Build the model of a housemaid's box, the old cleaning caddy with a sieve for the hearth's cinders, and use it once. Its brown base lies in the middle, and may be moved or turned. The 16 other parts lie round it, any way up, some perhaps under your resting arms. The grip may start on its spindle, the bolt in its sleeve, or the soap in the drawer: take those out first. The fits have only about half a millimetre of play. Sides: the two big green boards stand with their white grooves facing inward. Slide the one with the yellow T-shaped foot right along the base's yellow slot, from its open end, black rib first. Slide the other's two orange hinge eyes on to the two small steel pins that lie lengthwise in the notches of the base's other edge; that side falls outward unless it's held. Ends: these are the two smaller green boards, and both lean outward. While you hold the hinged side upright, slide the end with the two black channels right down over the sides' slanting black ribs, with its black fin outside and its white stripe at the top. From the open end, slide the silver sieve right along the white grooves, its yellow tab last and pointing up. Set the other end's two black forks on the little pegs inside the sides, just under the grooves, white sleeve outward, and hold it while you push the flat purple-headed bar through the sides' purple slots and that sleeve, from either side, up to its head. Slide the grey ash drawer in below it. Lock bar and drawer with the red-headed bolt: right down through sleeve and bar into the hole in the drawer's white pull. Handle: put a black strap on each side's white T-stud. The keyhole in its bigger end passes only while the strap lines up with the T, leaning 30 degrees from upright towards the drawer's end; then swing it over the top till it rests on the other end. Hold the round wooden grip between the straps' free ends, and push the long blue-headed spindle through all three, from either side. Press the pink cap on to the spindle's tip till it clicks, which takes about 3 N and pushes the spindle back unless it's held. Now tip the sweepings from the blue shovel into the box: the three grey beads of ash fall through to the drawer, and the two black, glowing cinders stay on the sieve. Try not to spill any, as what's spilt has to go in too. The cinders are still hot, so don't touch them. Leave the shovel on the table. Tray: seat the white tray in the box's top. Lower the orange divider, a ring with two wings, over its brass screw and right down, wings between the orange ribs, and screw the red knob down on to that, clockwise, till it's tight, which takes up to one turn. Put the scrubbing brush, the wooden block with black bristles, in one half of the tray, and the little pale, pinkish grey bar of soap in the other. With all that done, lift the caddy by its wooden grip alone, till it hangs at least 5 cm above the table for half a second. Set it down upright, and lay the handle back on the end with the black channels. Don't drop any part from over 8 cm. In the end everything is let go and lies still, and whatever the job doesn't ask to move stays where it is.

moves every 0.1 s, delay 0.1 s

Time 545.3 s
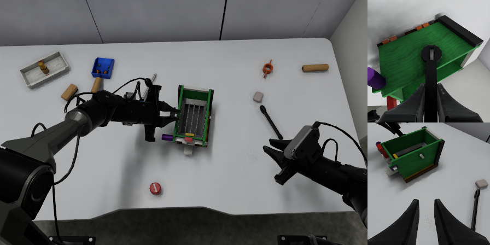C567 R552676310438554557568500574018 L496685336573563526513450585014

L503499500
L503500500
L502500500
L502499500
L503499500
L502500500
L502500500
L502499500
L502499500
L502500500
L502500500
L502499500
L503499500
L503500500
L503499500
L503499500500500500490
L503499500
L503499500
L502499500
L502499500
L502499500
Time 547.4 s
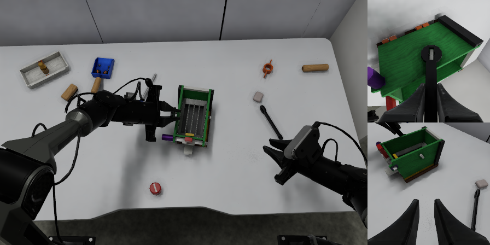C567 R552676310438554557568500574018 L496685336573563526513450586014

L502499500
L502499500
L502499500
L502499500
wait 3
L504500500
L506500499
L506500499
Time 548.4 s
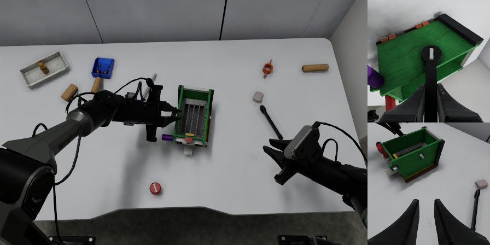C567 R552676310438554557568500574018 L497684336573563526513450586014

L504500500
hold
hold
hold
L501499503492501500490
